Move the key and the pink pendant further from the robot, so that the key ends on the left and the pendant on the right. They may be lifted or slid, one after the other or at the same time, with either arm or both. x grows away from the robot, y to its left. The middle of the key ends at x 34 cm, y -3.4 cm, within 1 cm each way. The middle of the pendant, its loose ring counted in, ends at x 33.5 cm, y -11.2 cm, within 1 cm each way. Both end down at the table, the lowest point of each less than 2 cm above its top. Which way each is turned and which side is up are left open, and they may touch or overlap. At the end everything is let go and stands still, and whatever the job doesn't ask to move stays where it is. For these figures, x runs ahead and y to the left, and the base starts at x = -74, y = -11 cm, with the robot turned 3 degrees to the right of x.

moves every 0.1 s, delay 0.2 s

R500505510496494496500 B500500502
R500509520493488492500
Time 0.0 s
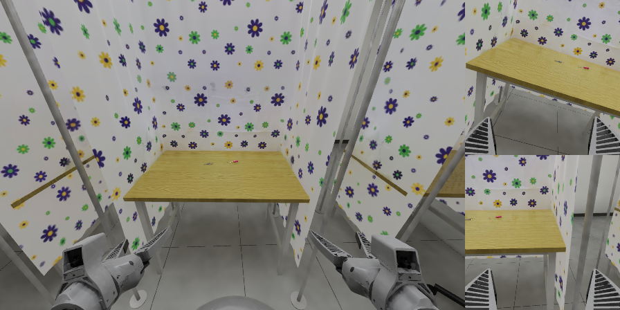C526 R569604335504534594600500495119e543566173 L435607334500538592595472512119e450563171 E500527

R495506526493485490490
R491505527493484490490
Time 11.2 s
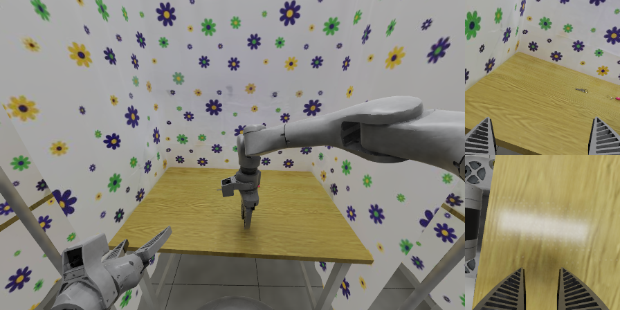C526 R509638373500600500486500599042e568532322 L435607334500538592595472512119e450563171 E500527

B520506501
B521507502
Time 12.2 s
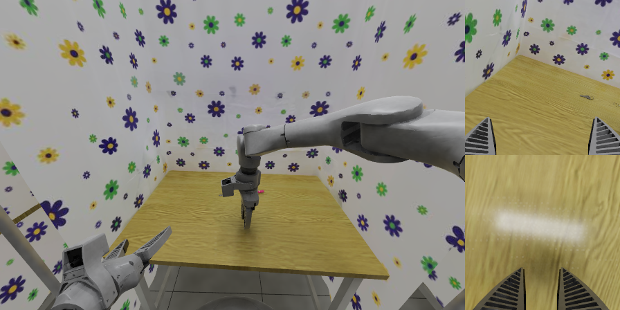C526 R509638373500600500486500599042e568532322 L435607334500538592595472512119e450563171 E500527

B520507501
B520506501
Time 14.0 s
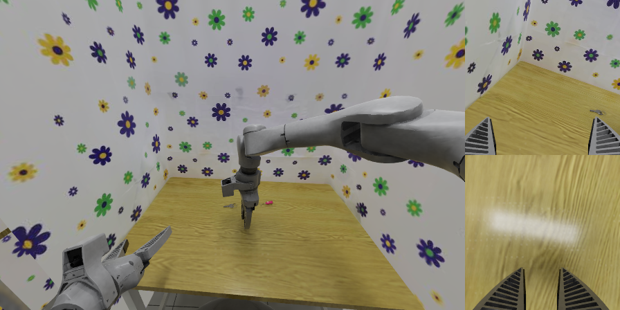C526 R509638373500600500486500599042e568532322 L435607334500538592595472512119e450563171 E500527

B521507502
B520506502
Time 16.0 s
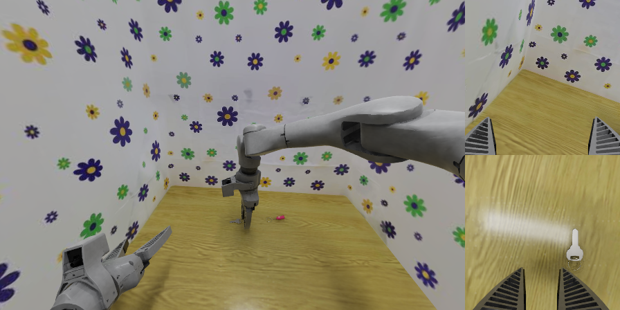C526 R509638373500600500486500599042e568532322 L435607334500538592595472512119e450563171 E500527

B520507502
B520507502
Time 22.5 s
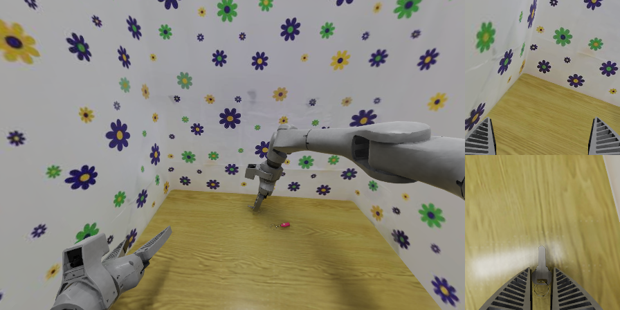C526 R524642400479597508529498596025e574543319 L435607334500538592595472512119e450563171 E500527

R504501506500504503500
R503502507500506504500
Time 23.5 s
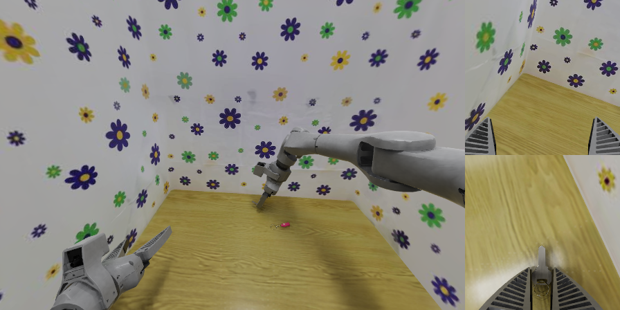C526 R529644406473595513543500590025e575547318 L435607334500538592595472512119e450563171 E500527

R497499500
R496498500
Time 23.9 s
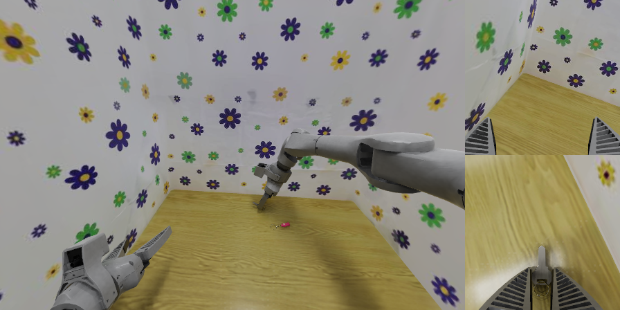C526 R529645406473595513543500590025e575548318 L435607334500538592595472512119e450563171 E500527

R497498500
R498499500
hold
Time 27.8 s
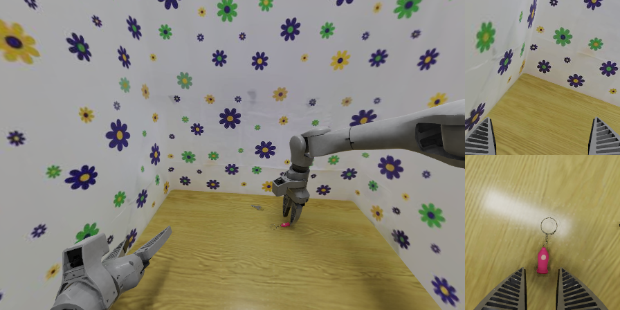C526 R555640380500600500470500595039e597529311 L435607334500538592595472512119e450563171 E500527

hold
R496505499500502500495
R492508498500504500495
R494508497
R496508498500502500495
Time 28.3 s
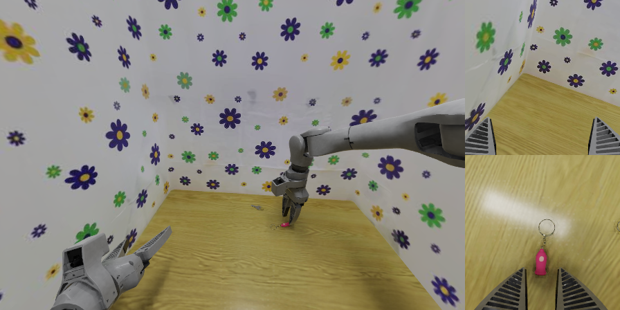C526 R554641380500600500472500596034e597530311 L435607334500538592595472512119e450563171 E500527

R497509499500502500495
R497509498e495499503
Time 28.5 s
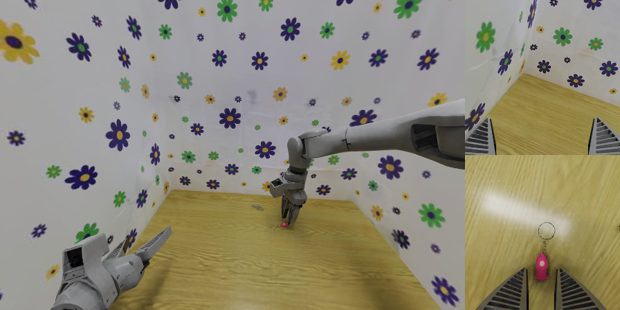C526 R553642380500600500473500596031e596531312 L435607334500538592595472512119e450563171 E500527

R497508498500502500500e496497503
R499504501
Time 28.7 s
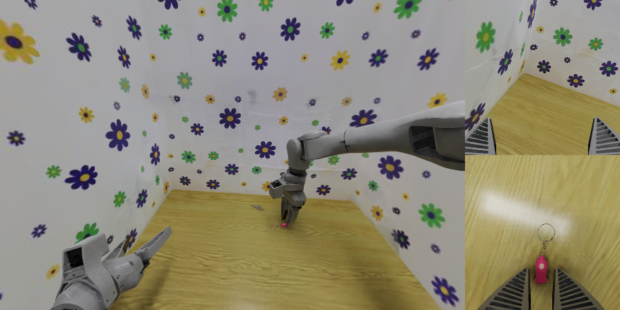C526 R553645379499600500474500597029e596530312 L435607334500538592595472512119e450563171 E500527

R500502502
R501504500
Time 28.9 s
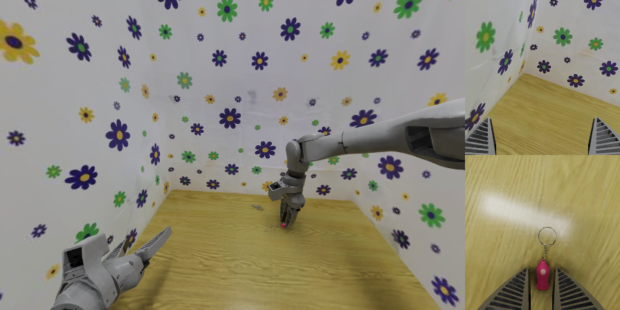C526 R552645380499600500474500597029e595530312 L435607334500538592595472512119e450563171 E500527

R501506499
R501506498
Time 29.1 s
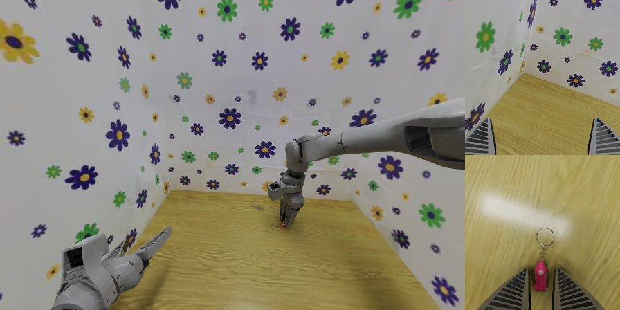C526 R552645380499600501474499597029e595530313 L435607334500538592595472512119e450563171 E500527

R502504498
R502503498
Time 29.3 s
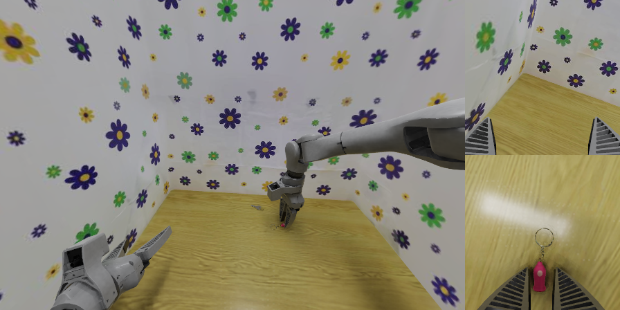C526 R552646380499600501474499597029e595530313 L435607334500538592595472512119e450563171 E500527

R502503498
R502503498
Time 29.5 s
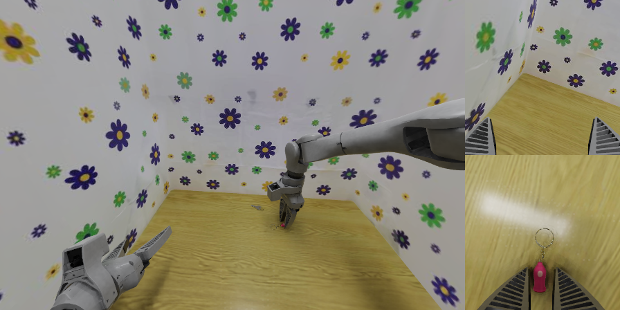C526 R552646380499600501474499597029e595531313 L435607334500538592595472512119e450563171 E500527

R502503498
R502502499
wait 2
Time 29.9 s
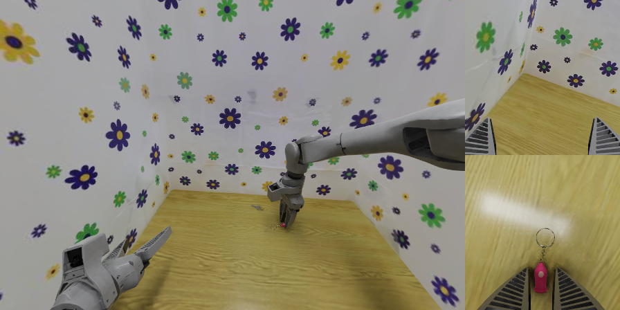C526 R552646380500600500474500597029e595531313 L435607334500538592595472512119e450563171 E500527

hold
R501500500500501500495
R500500500500501500495
R499500500500500500495
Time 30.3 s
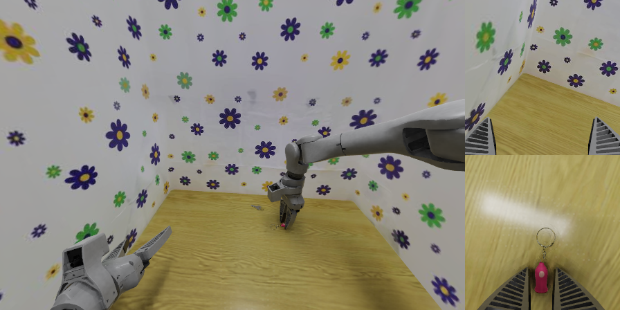C526 R552647380500600500475500597027e595531313 L435607334500538592595472512119e450563171 E500527

R499500500500500500495
R499500500500500500495
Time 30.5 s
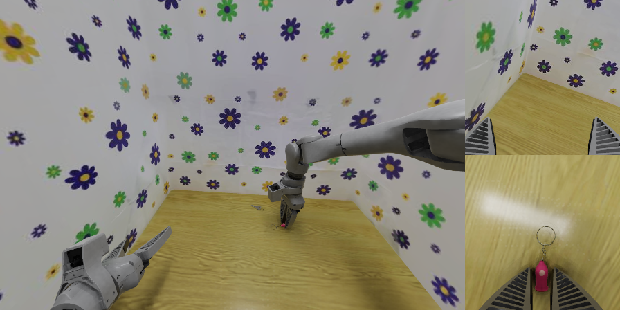C526 R553647380500600500475500597023e595531313 L435607334500538592595472512119e450563171 E500527

R499500500500500500495
R499500500500500500495
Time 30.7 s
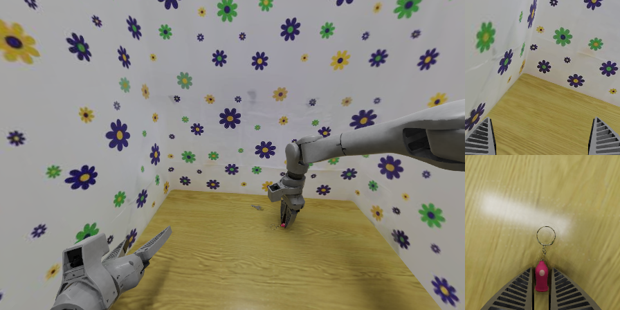C526 R553647380500600500475500597019e595531313 L435607334500538592595472512119e450563171 E500527

R499500500500500500495
R500500500500500500495
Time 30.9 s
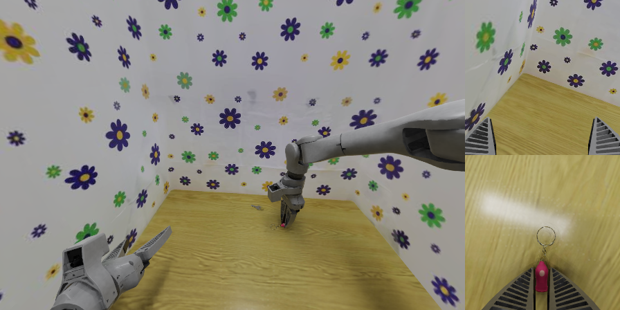C526 R552647380500600500475500597015e595531313 L435607334500538592595472512119e450563171 E500527

R500500500500500500495
R500500500500500500495
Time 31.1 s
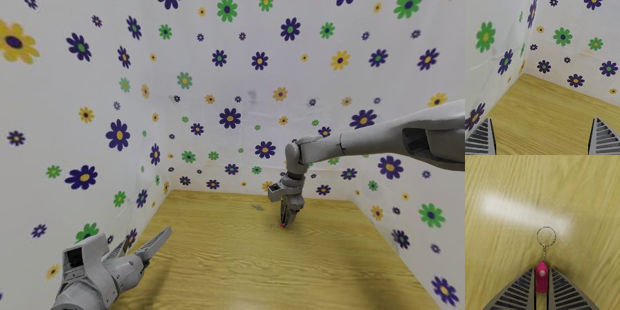C526 R552647380500600500475500597014e595531313 L435607334500538592595472512119e450563171 E500527

R499493504500508502508
R498487509500517503500
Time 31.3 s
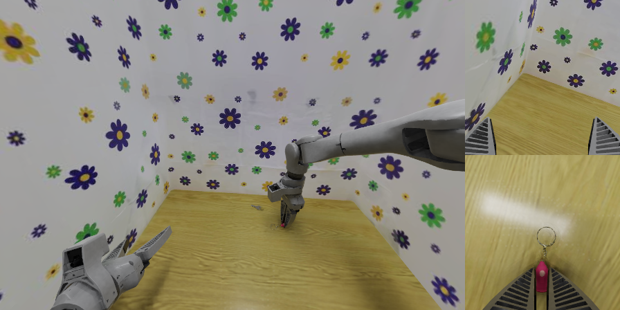C526 R552647380500600500475500597014e595531313 L435607334500538592595472512119e450563171 E500527

R499487516501520503500
R499490518501519503500
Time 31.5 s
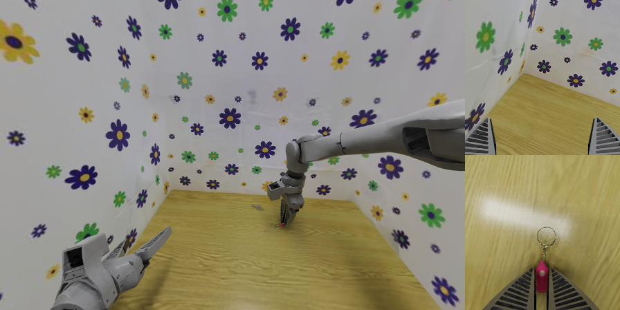C526 R552644381497600500487500599014e594531313 L435607334500538592595472512119e450563171 E500527

R498493521501519503500
R497496523501520503500
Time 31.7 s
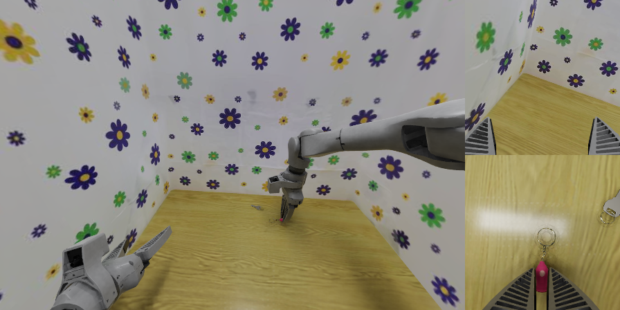C526 R551642385495600501501499600014e593532314 L435607334500538592595472512119e450563171 E500527

R497499523501519504500
R497501521500518503500
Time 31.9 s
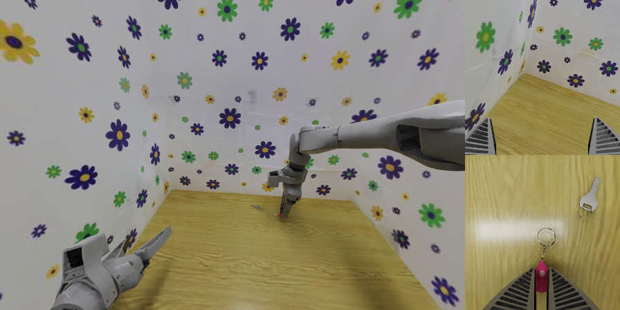C526 R551640390493600503516498599014e590533315 L435607334500538592595472512119e450563171 E500527

R499502512500511502500
R497503510500510502500
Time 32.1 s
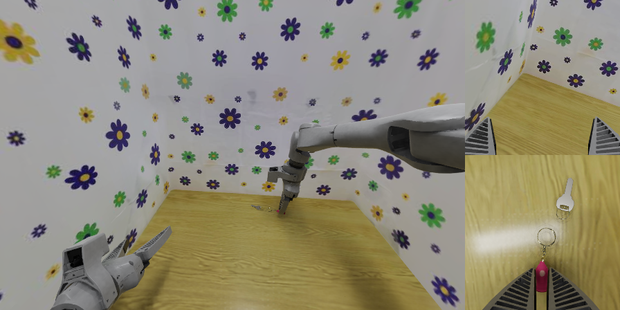C526 R550640394491599504529498596014e587535316 L435607334500538592595472512119e450563171 E500527

R498503511500512502500
R498504511501511502500
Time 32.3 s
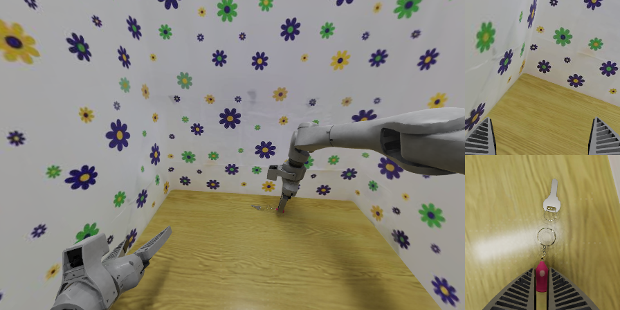C526 R550641396489599505535499594014e585537317 L435607334500538592595472512119e450563171 E500527

R498503506500507501500
R499503504500507501500
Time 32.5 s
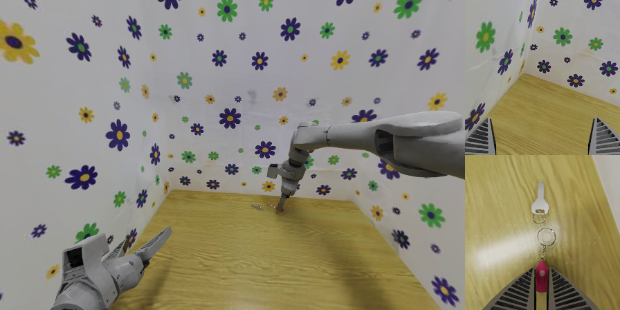C526 R549641399488599507543499590014e583538318 L435607334500538592595472512119e450563171 E500527

R497503504500509502500
R499504504500509502500
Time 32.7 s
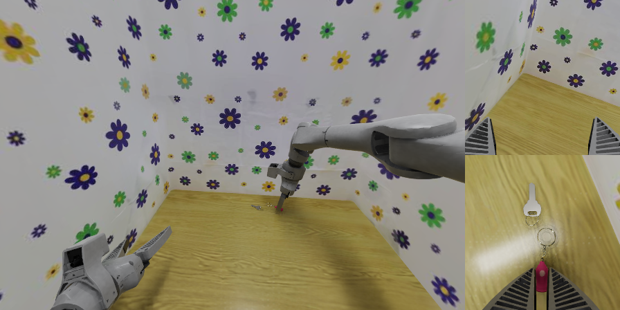C526 R549642400488599508547499588014e582539318 L435607334500538592595472512119e450563171 E500527

R499504504500509501500
R499502503500506501500
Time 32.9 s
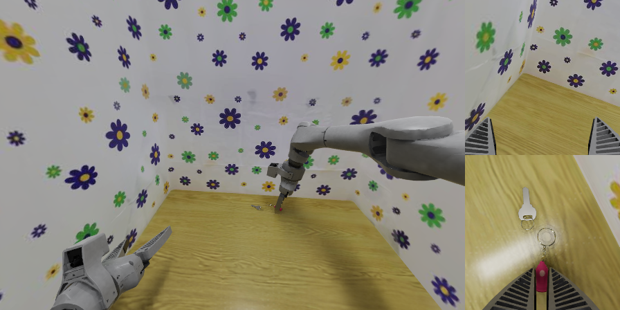C526 R549643400487599508553500585014e580540318 L435607334500538592595472512119e450563171 E500527

R499503500
R500504500
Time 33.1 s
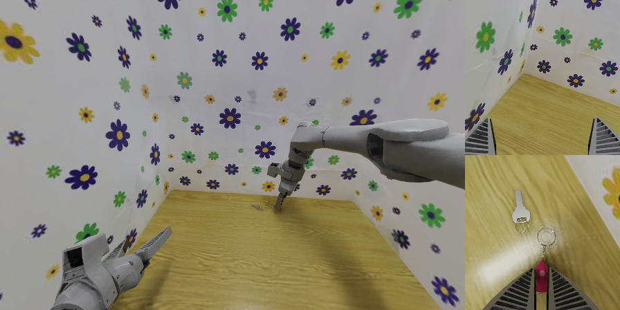C526 R549643401487599509557500582014e580541318 L435607334500538592595472512119e450563171 E500527

R500503500
hold
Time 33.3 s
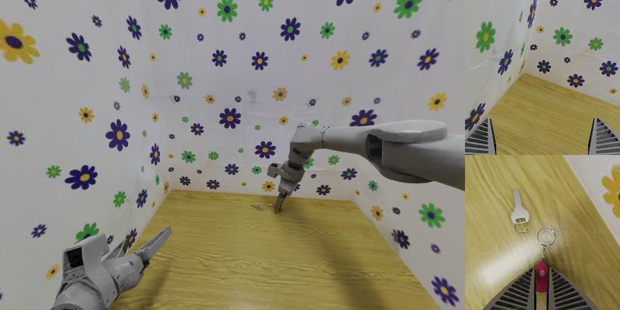C526 R549644401487599509558500582014e579542318 L435607334500538592595472512119e450563171 E500527

R499499502
R498499502
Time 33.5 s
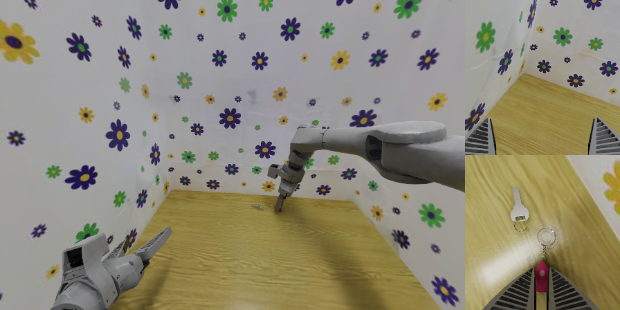C526 R549645401487599509558500581014e579542318 L435607334500538592595472512119e450563171 E500527

R498499501
hold
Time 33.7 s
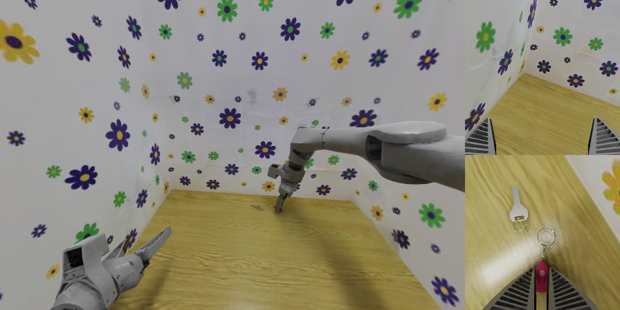C526 R549645401487599509558500581014e579542318 L435607334500538592595472512119e450563171 E500527

hold
hold
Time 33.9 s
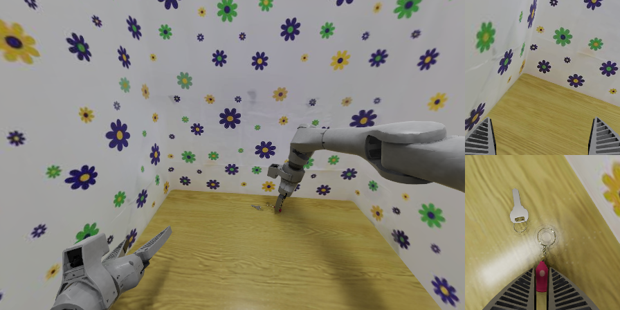C526 R549644401487599509558500582014e579542318 L435607334500538592595472512119e450563171 E500527

hold
R501501500500500500490
R501503499
R501503499500500500517
R501501500500500500517
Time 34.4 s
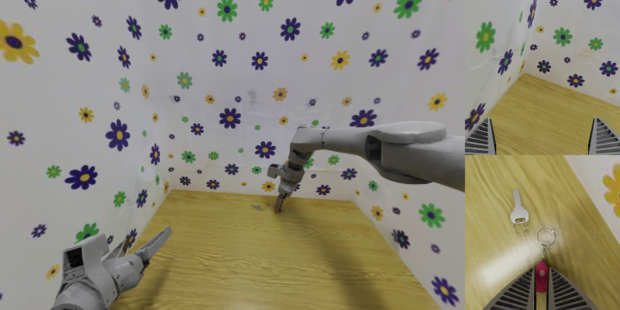C526 R549645401487599509558500582015e579542318 L435607334500538592595472512119e450563171 E500527

R501500500500500500513
hold
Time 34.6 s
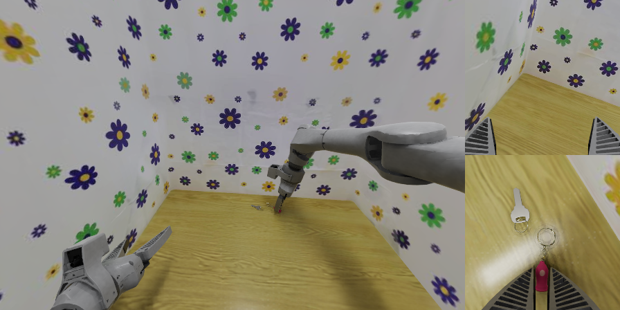C526 R549645401487599509558500582028e579542318 L435607334500538592595472512119e450563171 E500527

hold
hold
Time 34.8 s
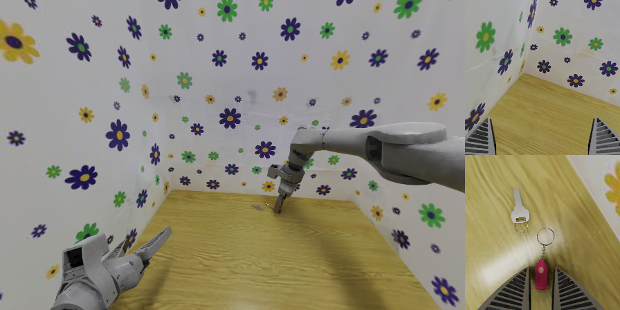C526 R549645401487599509558500582028e580542318 L435607334500538592595472512119e450563171 E500527

hold
R504485498500500500508
R507470497500500500508
R514461496500501499511
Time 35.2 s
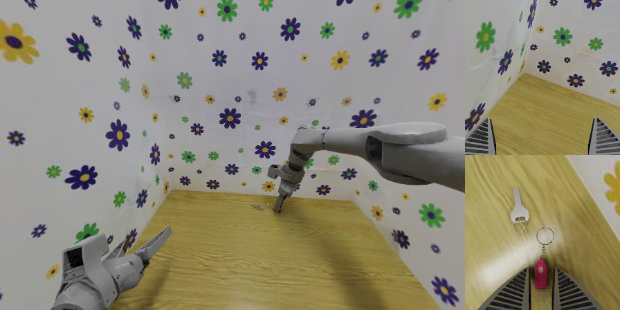C526 R549642400486599509557501582033e582540318 L435607334500538592595472512119e450563171 E500527

R519461493500501499508
R520465492501501500511
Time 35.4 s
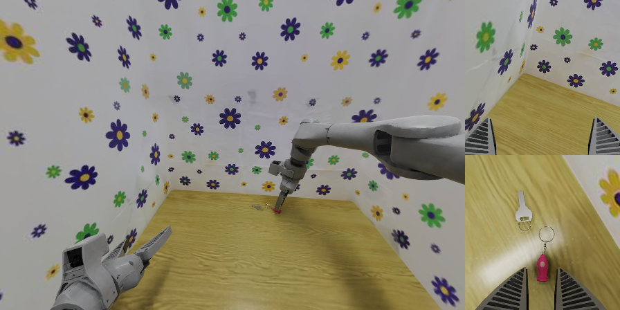C526 R551636399487599509557500582039e584537317 L435607334500538592595472512119e450563171 E500527

R520470492501501500508
R513483496500501499505
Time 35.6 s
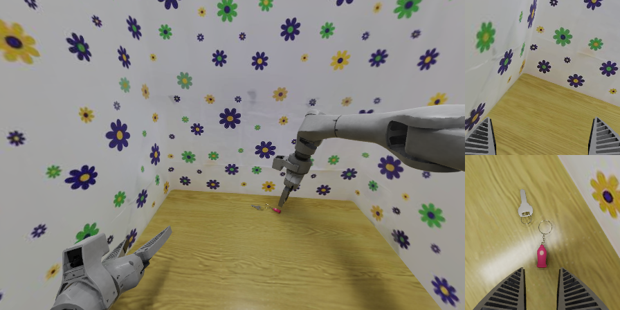C526 R554630397486599509557500582045e589533316 L435607334500538592595472512119e450563171 E500527

R506493499
R503498500
